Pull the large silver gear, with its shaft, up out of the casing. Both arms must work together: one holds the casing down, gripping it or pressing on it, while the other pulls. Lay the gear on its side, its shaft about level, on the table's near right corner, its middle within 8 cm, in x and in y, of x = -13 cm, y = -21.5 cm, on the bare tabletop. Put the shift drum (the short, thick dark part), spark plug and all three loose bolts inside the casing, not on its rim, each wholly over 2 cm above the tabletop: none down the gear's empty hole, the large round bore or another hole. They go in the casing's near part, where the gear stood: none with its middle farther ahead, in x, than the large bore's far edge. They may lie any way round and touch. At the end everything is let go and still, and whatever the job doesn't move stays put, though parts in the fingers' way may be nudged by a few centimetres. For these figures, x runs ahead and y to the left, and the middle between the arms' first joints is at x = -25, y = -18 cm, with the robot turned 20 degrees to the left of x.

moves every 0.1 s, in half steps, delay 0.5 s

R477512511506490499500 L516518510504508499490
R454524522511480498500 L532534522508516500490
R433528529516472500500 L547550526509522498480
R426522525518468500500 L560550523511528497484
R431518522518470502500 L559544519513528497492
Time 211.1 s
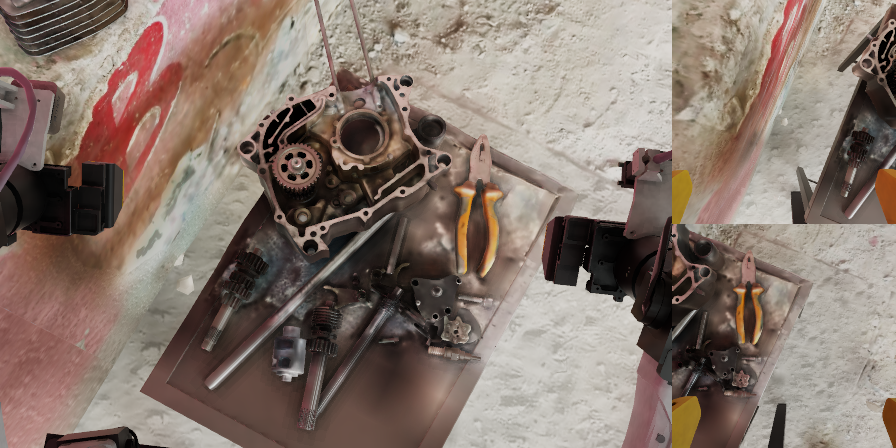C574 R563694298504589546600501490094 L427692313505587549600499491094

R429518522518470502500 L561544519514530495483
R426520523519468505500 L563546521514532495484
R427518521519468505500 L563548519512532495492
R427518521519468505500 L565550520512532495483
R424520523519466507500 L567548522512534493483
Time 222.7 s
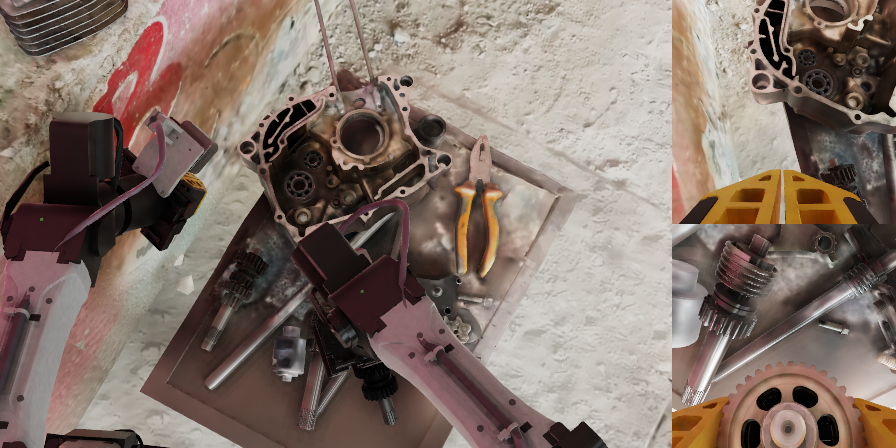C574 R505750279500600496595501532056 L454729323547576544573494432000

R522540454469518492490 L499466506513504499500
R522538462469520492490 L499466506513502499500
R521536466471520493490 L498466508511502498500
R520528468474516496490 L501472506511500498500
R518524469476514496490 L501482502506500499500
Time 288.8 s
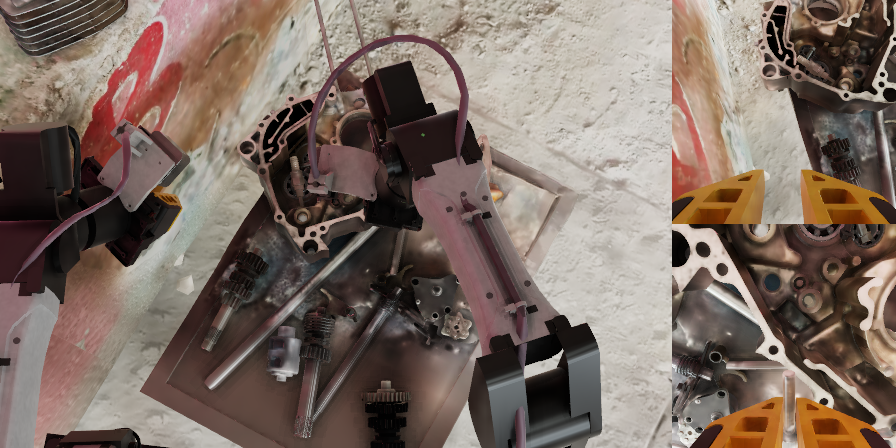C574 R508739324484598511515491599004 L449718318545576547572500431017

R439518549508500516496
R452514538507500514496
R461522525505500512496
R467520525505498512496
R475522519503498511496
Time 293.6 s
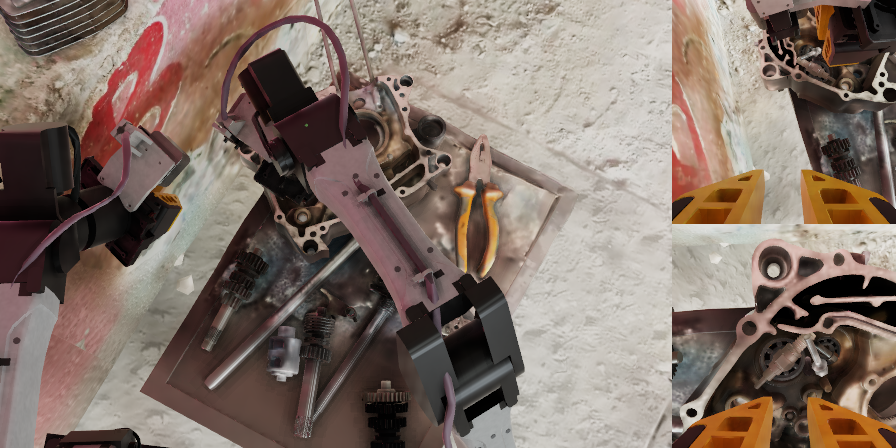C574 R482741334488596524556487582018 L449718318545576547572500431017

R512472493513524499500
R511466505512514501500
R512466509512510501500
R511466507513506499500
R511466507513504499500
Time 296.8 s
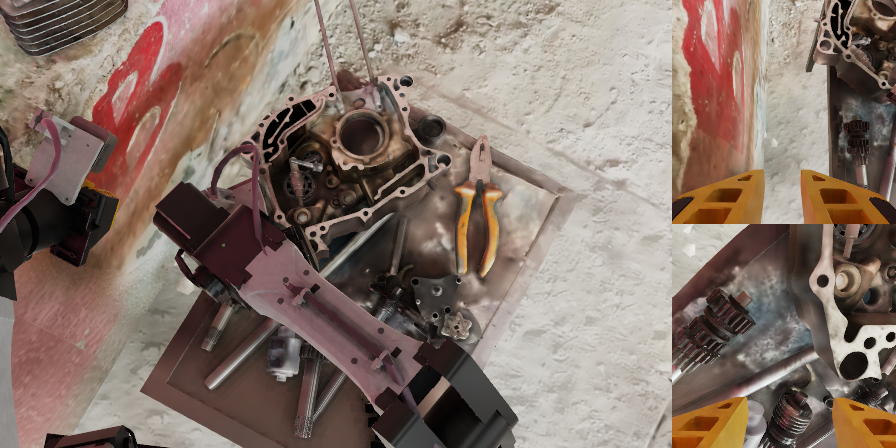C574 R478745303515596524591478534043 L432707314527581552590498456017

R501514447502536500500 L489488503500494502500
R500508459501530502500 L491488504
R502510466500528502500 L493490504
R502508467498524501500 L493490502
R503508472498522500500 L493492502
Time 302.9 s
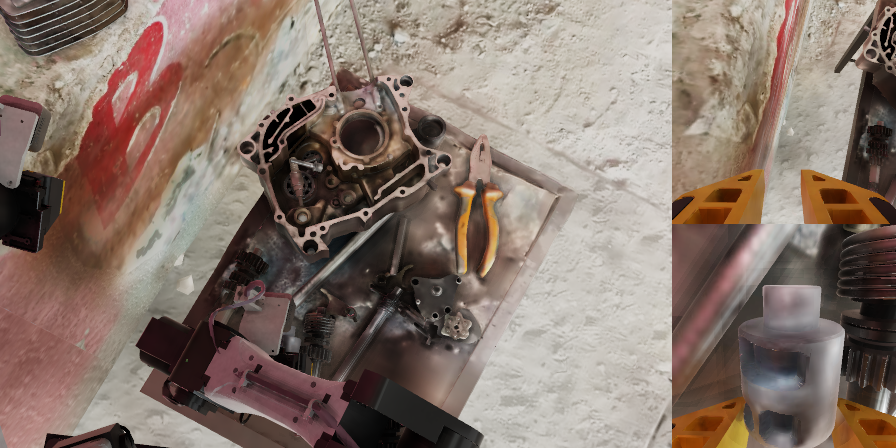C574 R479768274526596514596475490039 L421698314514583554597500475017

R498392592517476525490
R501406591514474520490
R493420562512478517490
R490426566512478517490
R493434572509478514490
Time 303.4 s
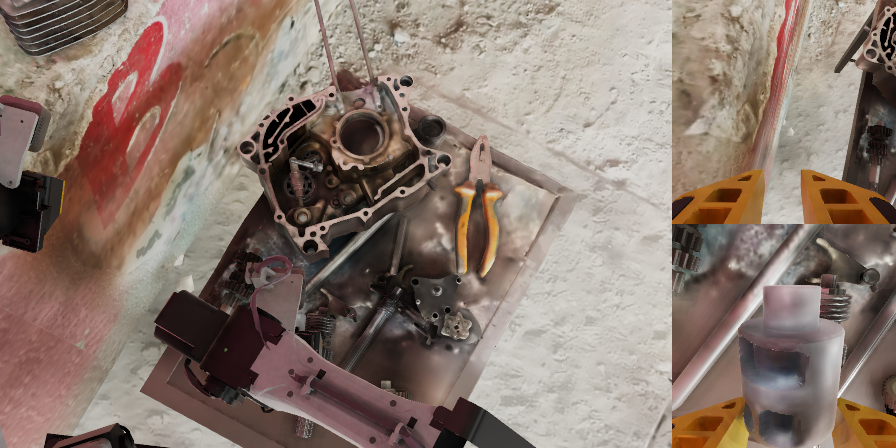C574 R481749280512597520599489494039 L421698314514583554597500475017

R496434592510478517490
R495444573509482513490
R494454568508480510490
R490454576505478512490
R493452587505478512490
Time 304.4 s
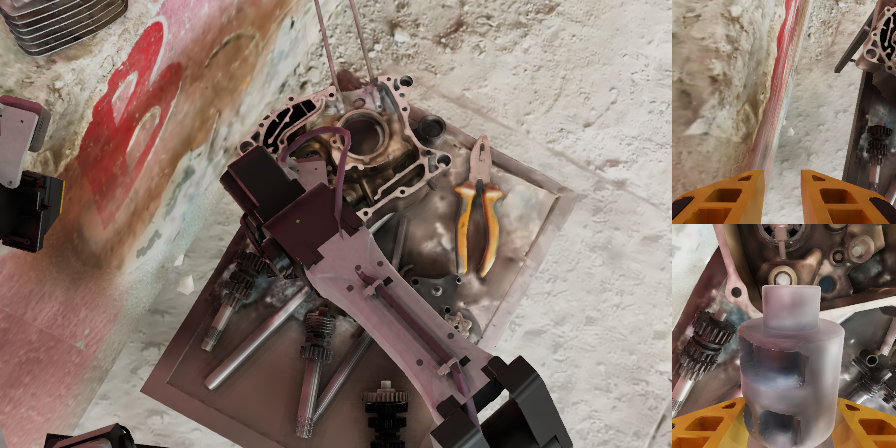C574 R488739309499598520599499512039 L421698314514583554597500475017

R485492537498486508490
R489496528499490506490
R489492520499492506490
R485486521501494506490
R487486518501496506490
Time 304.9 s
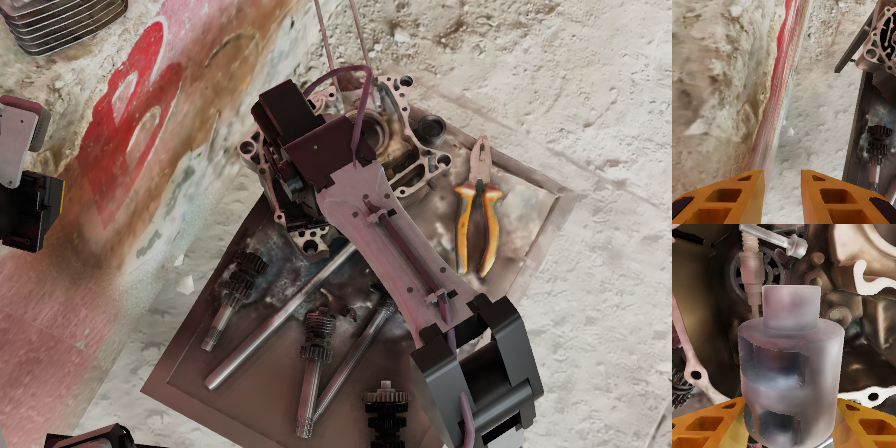C574 R491744322499599510598498521039 L421698314514583554597500475017

R486484515502496507490
R486480515502498507490
R486478513502498507490
R486480513504500507490
R487480509502500507490
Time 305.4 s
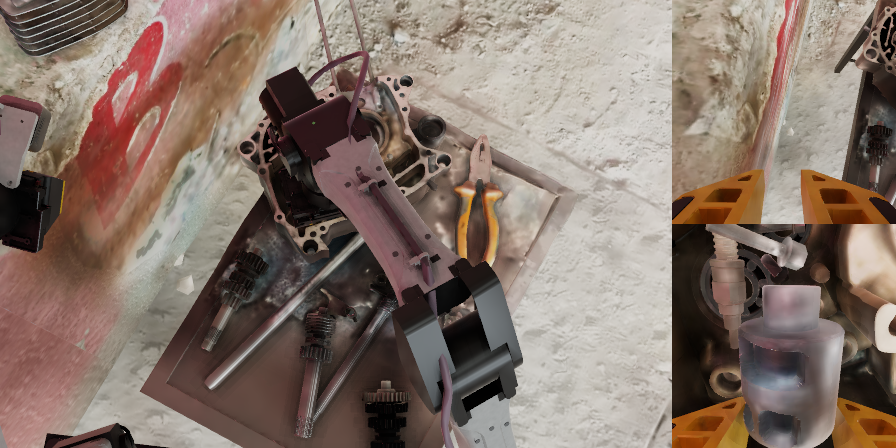C574 R493753324502600501597498526039 L421698314514583554597500475017

R488484507501500506490
R488488507
R488486505501500506490
R488486505
R488486505
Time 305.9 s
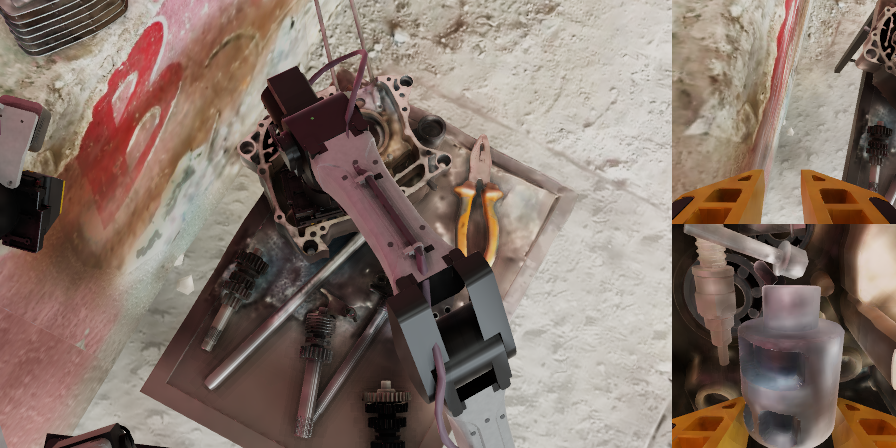C574 R493756325503600499596497527039 L421698314514583554597500475017

R488486505
R488486505
R486486505
R488486505
R488488505
R491488504
R491488502
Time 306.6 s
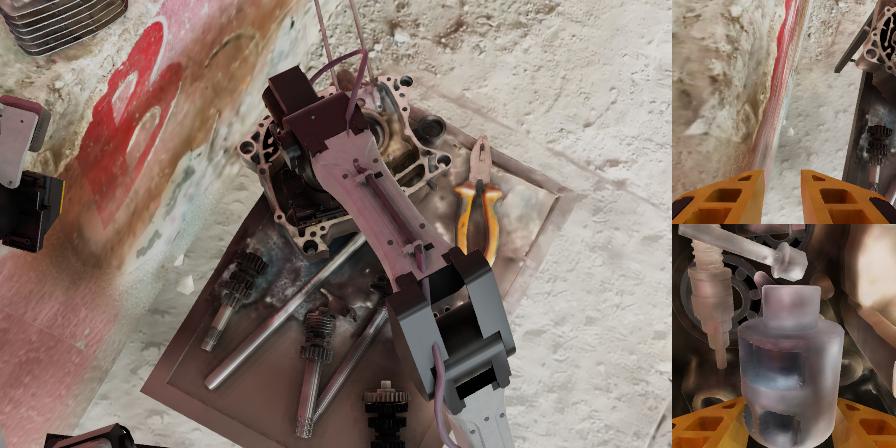C574 R494756325503600498596498528039 L421698314514583554597500475017

R491488502
R493490502
R495492503
R500494500
R502494500
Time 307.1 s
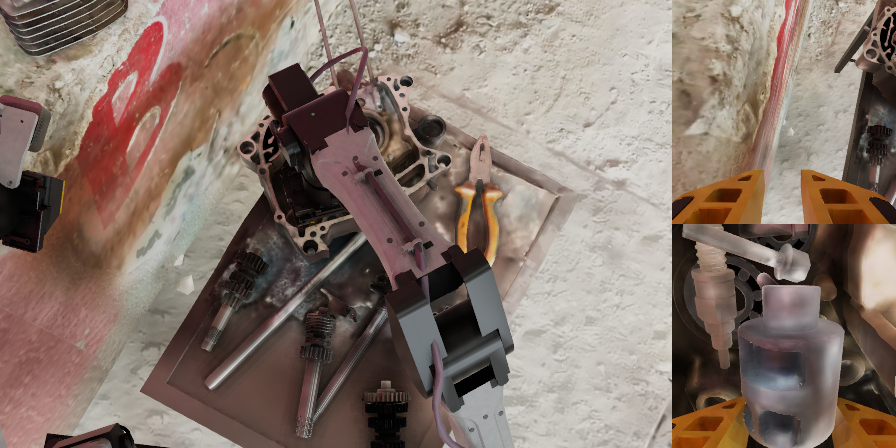C574 R493756325502600497596499527039 L421698314514583554597500475017

R501494502
R503494503
R503494503
R501494502
R502494500
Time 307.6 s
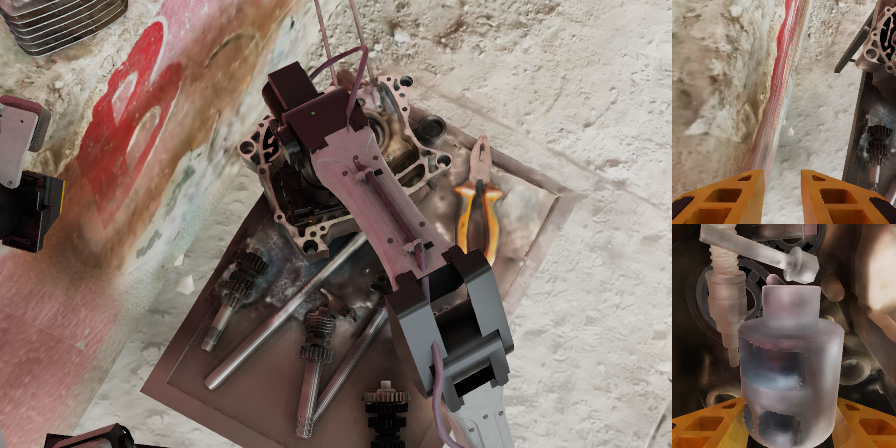C574 R492755325501600497596500527039 L421698314514583554597500475017

R501494502
R502496500
R502496500
R502496500
R502496500
R502496500
R500496500500500500514
R500496500500500500510
R500496500502500500508
hold
R501508494
R503514495
R503492495
R503470495
R500434498
R497408505
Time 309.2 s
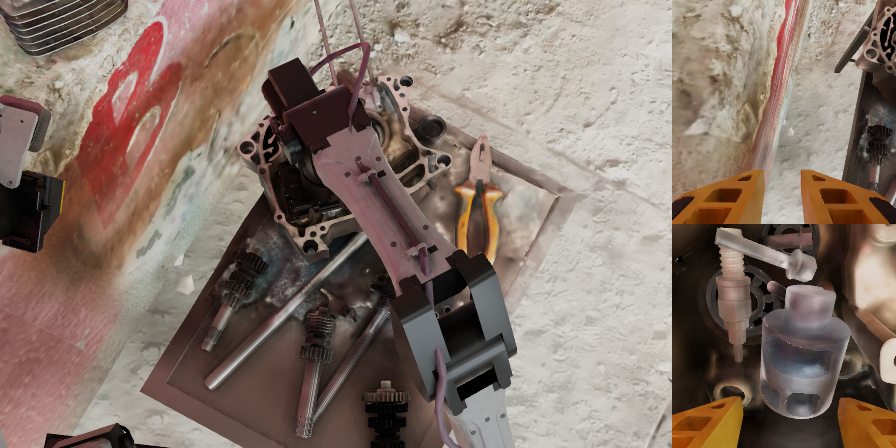C574 R492753326500600499596501527048 L421698314514583554597500475017

R503410486517500506500
R511422470529500509500
R523444446529500507500
R520458441527500507500
R516482444520502503500
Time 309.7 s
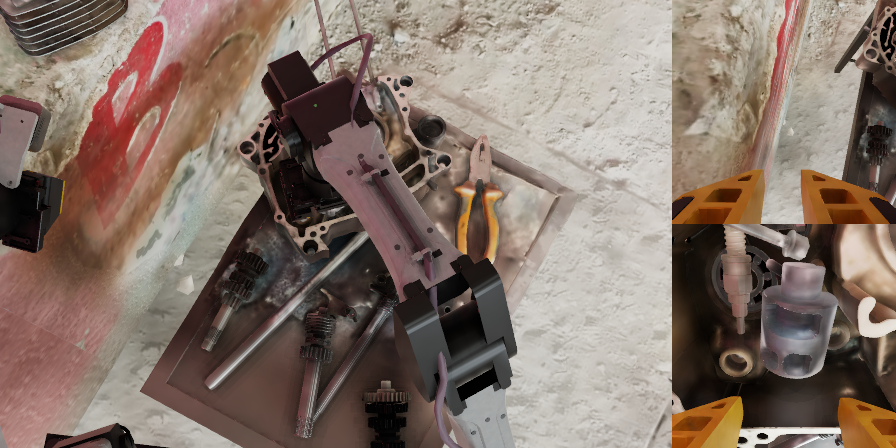C574 R493745324501600497596500527048 L421698314514583554597500475017

R509504461508502500500
R508512469506502499500
R506512475506502499500
R507506471506502499500
R504500476508502502500
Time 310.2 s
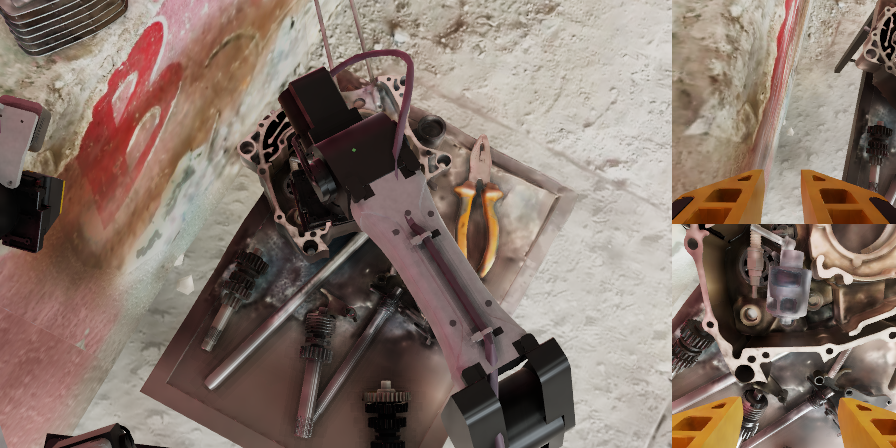C574 R497729318493598518596501528048 L421698314514583554597500475017

R503502478508502502500
R503506480506500499500
R503508480504500499500
R501510480504500499500
R499512485
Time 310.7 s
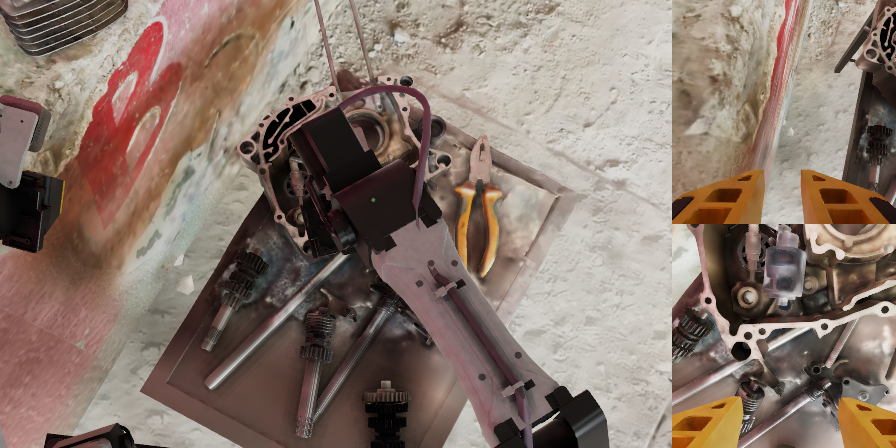C574 R499727312492596525596501528048 L421698314514583554597500475017

R498512489
R497514495
R495516495
R495516495
R495516495
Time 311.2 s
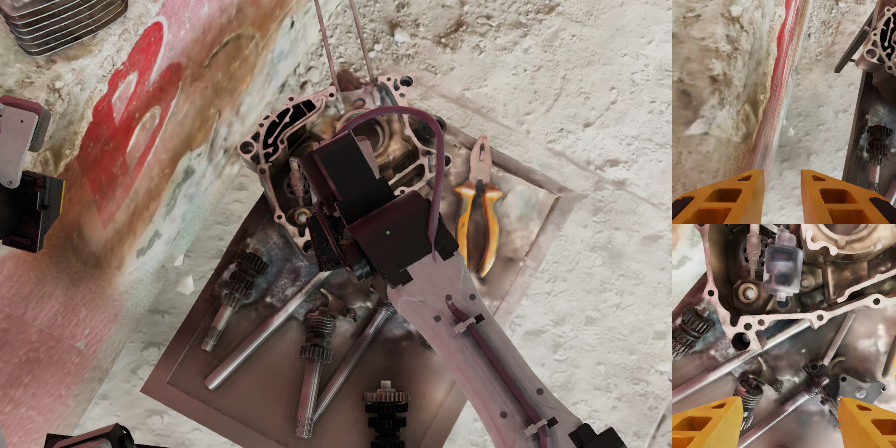C574 R500725309491595531596500528048 L421698314514583554597500475017

R497514495
R499510498
R498506500
R498504500
R498504500
R500504500
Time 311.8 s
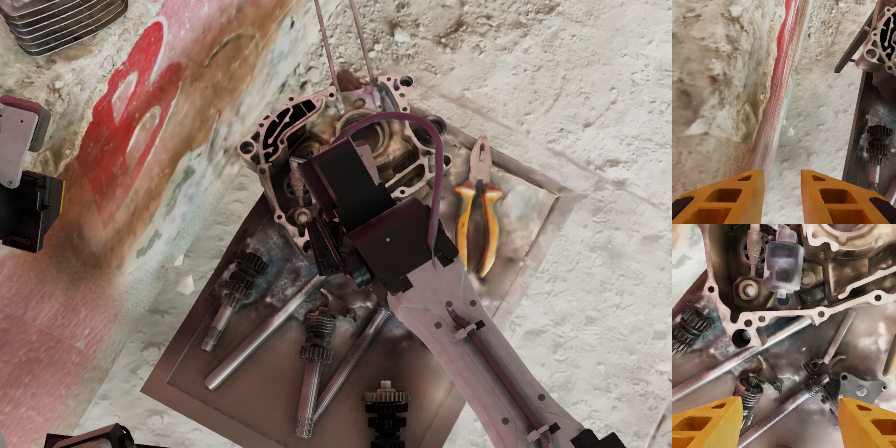C574 R500726309491594532596500528048 L421698314514583554597500475017

R500504500
hold
hold
hold
hold
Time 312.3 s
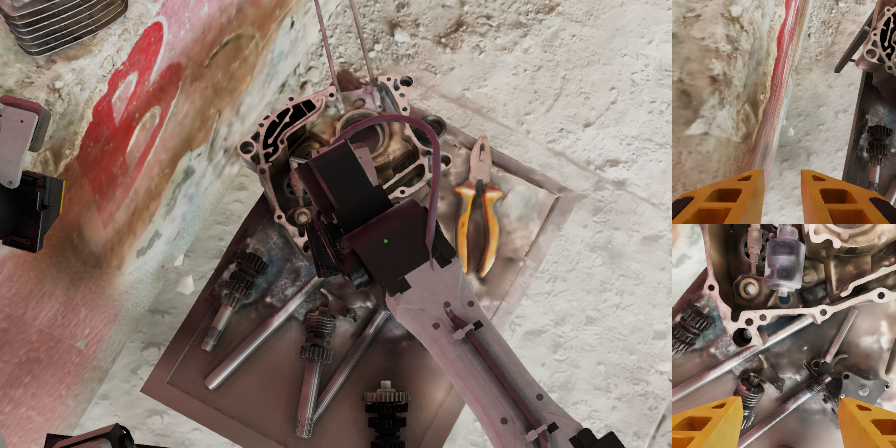C574 R500726308491595531596500528048 L421698314514583554597500475017

hold
hold
hold
hold
hold
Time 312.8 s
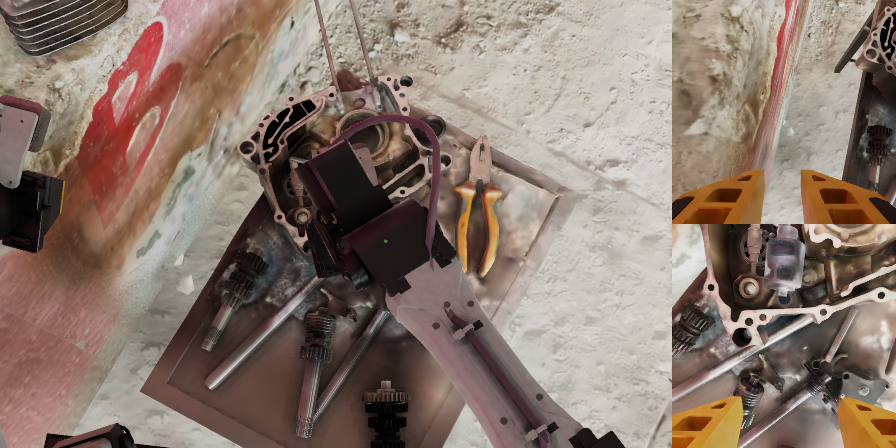C574 R500726308491595531596500528048 L421698314514583554597500475017

hold
hold
hold
hold
hold
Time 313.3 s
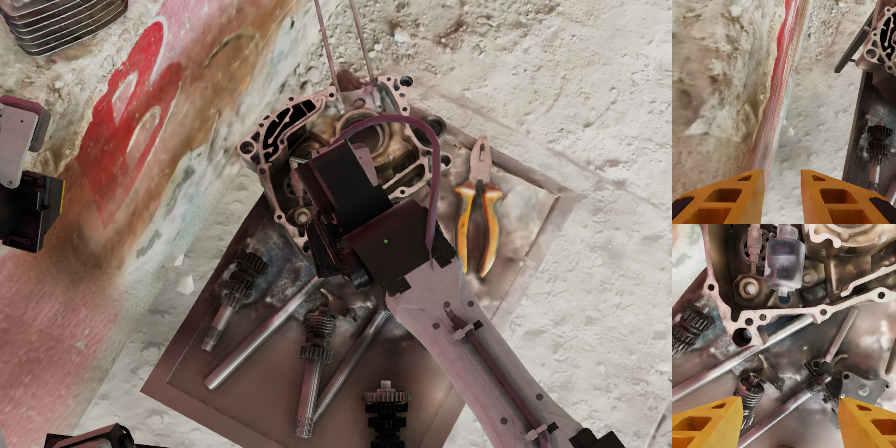C574 R500726308491595531596500528048 L421698314514583554597500475017

done
